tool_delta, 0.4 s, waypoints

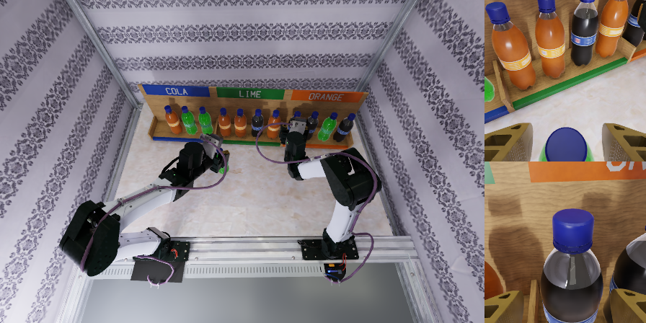R 211 719 578, 19 16 97, 98 0 -19, 60. L -93 686 441, 47 43 77, 85 0 -52, 47. Camera 848, -1 87 49, 100 1 0

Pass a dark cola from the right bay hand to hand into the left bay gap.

R501505527499500500499 L525499478497497502501
